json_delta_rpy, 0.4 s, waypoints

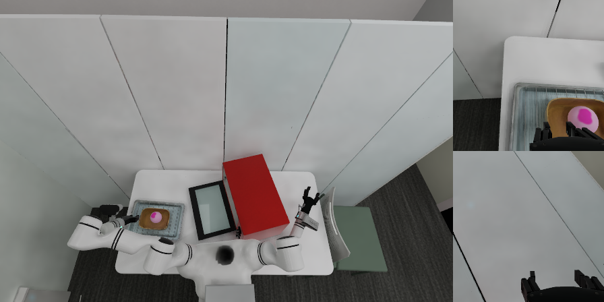R 372 -518 165, 85 -48 21, -32 -80 -51, 62. L 246 489 142, 49 -15 -86, -8 -99 13, 25. Camera -148 12 1445, 53 -2 -85, -2 -100 2

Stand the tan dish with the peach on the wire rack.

{"done": true}
